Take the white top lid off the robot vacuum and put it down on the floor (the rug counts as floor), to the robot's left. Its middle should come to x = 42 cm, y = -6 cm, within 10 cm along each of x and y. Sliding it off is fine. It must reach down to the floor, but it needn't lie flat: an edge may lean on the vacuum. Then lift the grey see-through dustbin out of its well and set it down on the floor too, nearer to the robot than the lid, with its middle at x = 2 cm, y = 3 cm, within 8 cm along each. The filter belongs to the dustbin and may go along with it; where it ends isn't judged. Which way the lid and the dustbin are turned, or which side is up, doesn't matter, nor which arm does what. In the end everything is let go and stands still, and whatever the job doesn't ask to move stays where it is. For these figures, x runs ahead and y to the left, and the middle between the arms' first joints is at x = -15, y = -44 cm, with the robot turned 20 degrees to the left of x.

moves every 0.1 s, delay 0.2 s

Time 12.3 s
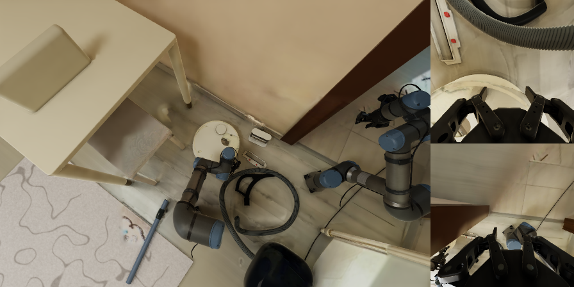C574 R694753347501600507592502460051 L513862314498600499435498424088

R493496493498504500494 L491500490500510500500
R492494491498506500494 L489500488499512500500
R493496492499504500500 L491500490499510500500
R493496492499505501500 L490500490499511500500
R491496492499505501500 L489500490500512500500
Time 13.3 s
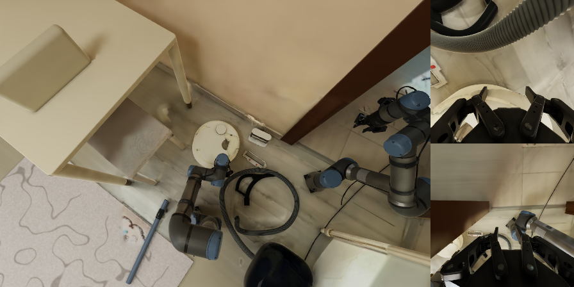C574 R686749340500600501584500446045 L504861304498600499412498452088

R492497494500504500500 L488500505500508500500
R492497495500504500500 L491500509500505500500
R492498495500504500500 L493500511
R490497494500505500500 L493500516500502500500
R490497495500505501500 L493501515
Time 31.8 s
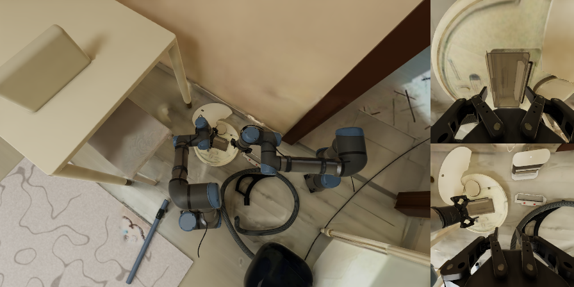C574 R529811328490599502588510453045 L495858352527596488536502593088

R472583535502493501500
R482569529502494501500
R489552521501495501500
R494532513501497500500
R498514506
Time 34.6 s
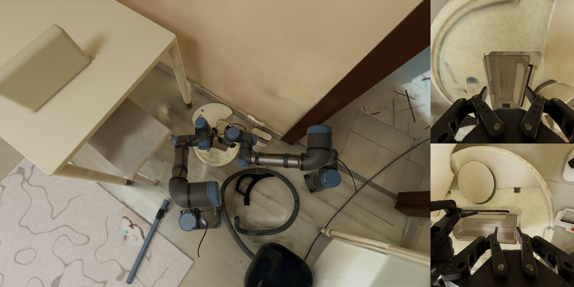C574 R512858347487599504593513466045 L494860353527596488535502594088

R500500500 L500500500
hold
hold
hold
hold
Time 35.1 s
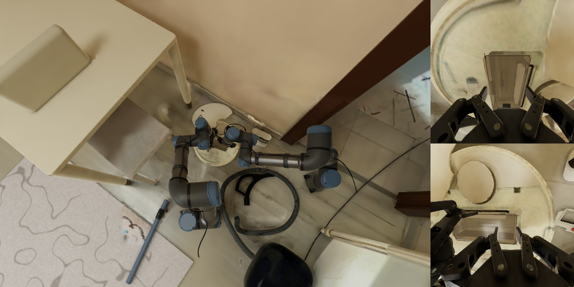C574 R512858347487599503593513466045 L494860353527596488535502594088

R499501500
R498501501
R498501501
R498501501
hold
R499502501
R499502501
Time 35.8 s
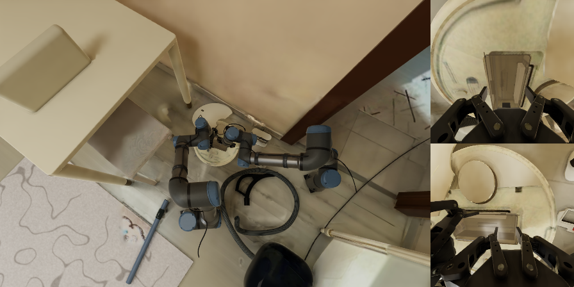C574 R511858347487599504593513466045 L494860353527596488535502594088

R498502501
hold
hold
hold
hold
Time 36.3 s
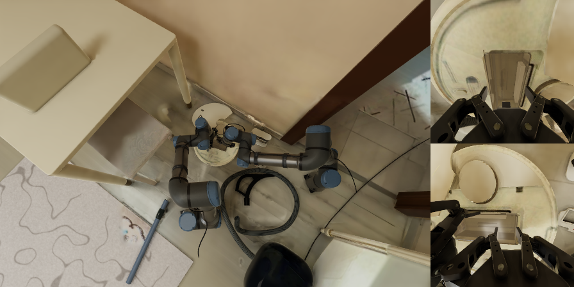C574 R511858347487599503593513466045 L494860353527596488535502594088

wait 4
R500499500
R500497500
R501497500
R501497500
R502497499
R502498499
R502498499
hold
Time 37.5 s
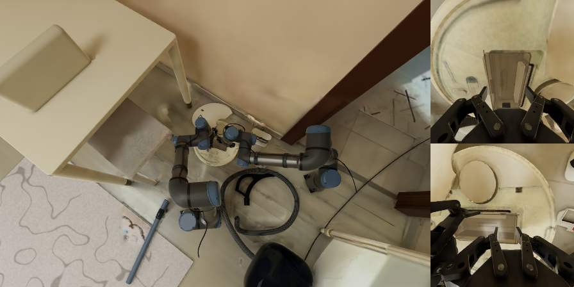C574 R511858347488599503593513466045 L494860353527596488535502594088

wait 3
R500500500
hold
R500502500
R500503500
R500503500
R500503500
R500504500
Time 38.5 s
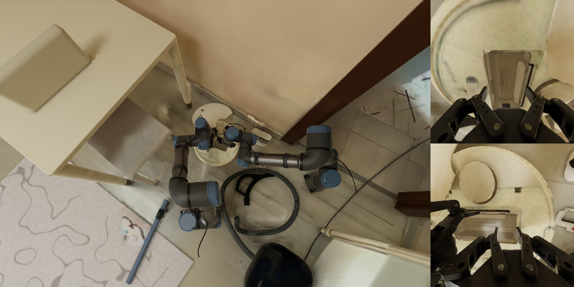C574 R511858347487599503593513466045 L494860353527596488535502594088

R500505500
R500505500
R500505500
R500504500
R500504500
R501504500
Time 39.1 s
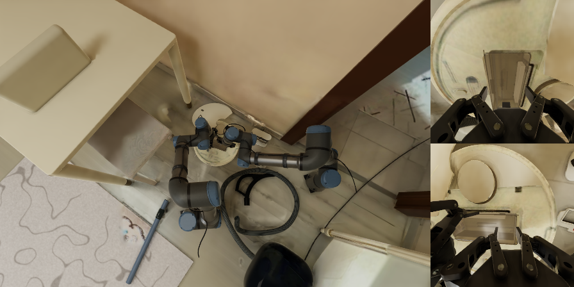C574 R511859347487599504593513466045 L494860353527596488535502594088

R501505500
R500500500
hold
R499500500
hold
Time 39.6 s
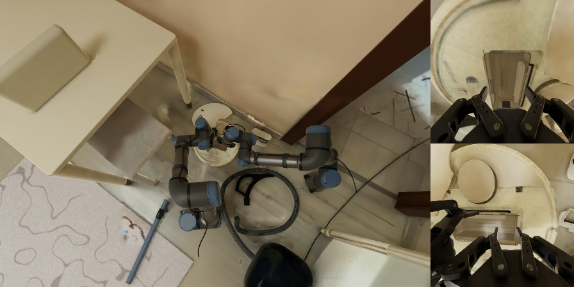C574 R511859347487599504593514466044 L494860353527596488535502594088

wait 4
L501501500
R499500500
R498500501
R498500501
R497500501
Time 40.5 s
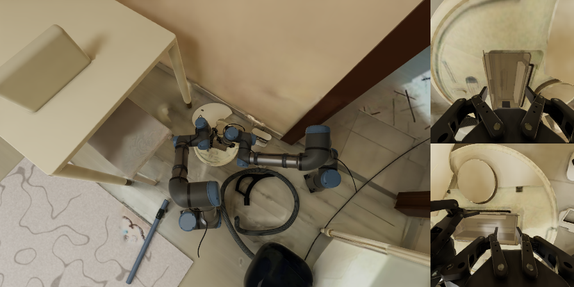C574 R511859347488599503593513466045 L494860353527596488535502594088

R498499501
R498498501
R499497501
R499497501
R499496501
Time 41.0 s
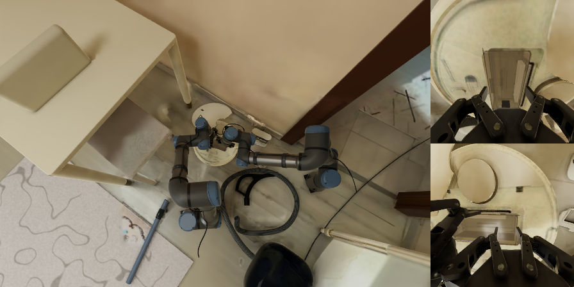C574 R510859347488599503593513466045 L495860353527596488535502594088

R499496501
R499495501
R499495501
R498494501
R498494501
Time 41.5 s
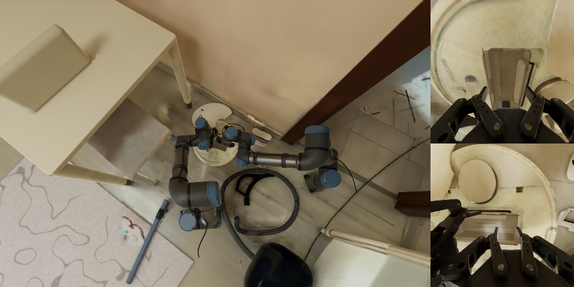C574 R510858347488599503593512466045 L495860353527596488535502594088

R498494501
R499494501
R499494501
R499494501
R498494501
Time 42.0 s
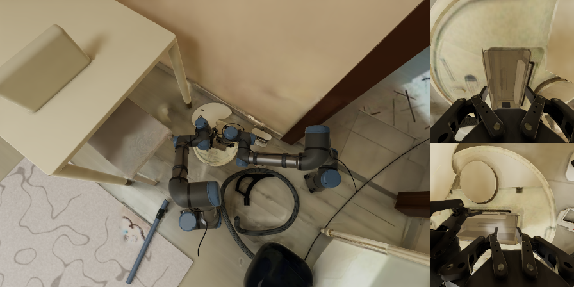C574 R510858347488599503593512466045 L495860353527596488535502594088

R498494501
R498494501
R499494501
R499494501
R498494501
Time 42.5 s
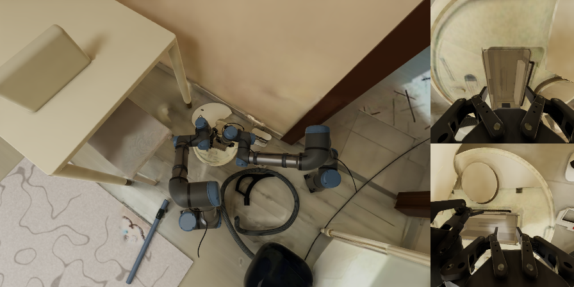C574 R510856347488599503593512466045 L495860353527596488535502594088

R498494501
R498494501
R499495501
R499494501
R499494501
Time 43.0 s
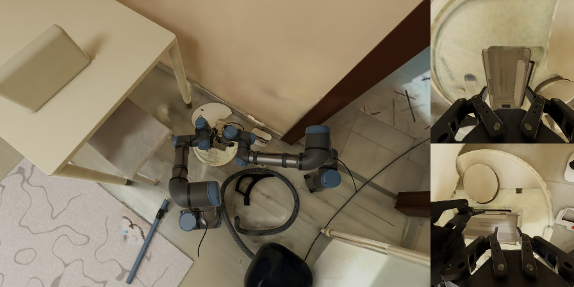C574 R509855347488599503593512466045 L495860353527596488535502594088

R498494501
R498494501
R498493501
R499494501
R499494501
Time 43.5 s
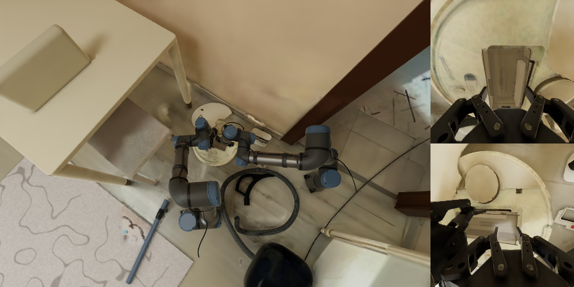C574 R509854347488599503593512466045 L495860353527596488535502594088

R498494501
R498494502
R498494502
R499495501
R499495501
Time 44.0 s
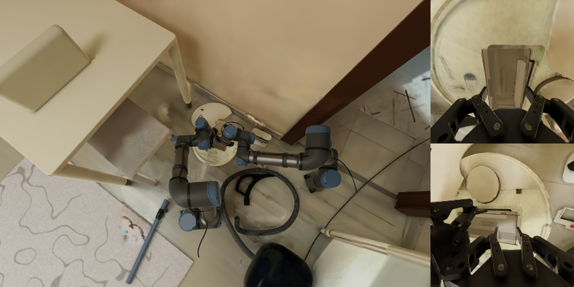C574 R509853347488599503593512466045 L495860353527596488535502594088

R499495501
R499495501
R499496501
R499496501
R499496501
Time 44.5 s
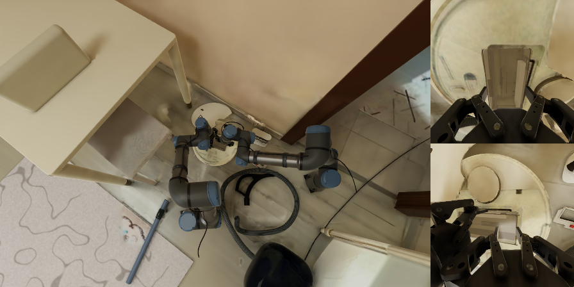C574 R509852348488599503593512466045 L495860353527596488535502594088

R499496501
R499497501
R499497501
R499497501
R499496501 L500500500501499501489
R499496501 L500500500501499501489
R499496501 L499499500500500500474
R499496501 L499498501500500500483
R499497501 L500499501500500500483
R499497501 L500500501501500500483
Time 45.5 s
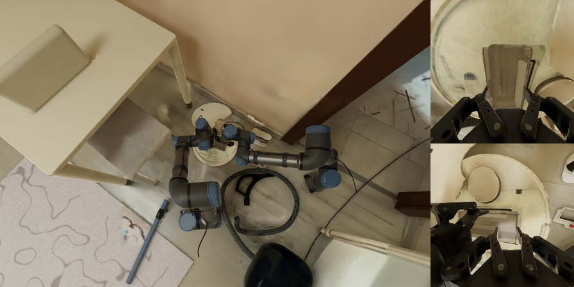C574 R508852348488599503593512466045 L495860353527596489534502594079

R502495500
R505492499 L500499500
R509490498 L500497499
R511490496 L501495499
R512489496 L501494500
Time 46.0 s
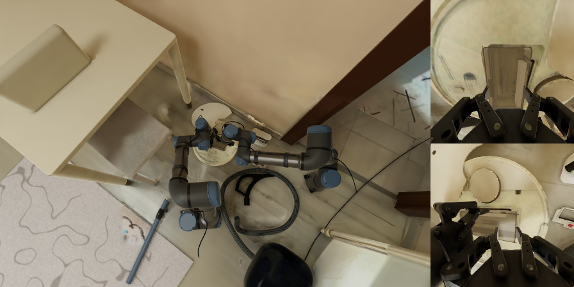C574 R509850348487599503593513466045 L495860353527596489535501594079

R513489495 L501494501
R510492497 L501495501
R510492496 L502495500
R510491496 L502495499
R512489495 L503494499
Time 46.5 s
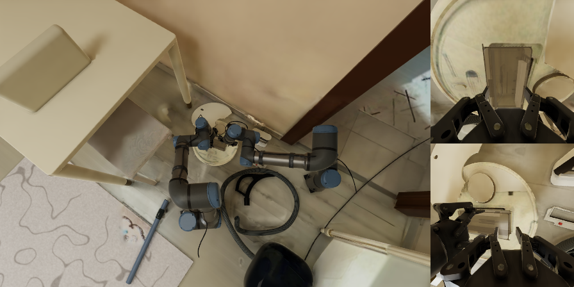C574 R514845346487599503593513466045 L495858353527596489535501594079

R512489496 L503494499
R512489496 L504494499
R512489496 L503494499
R510491496 L503494500
R511491496 L503494500
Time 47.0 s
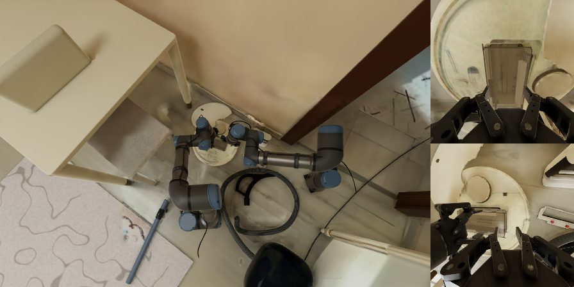C574 R518840344487599503593513466045 L496856352527596489535501594079

R511490496 L504494499
R512488495 L505494498
R512489495 L505494498
R512489495 L505494499
R512489496 L505494499
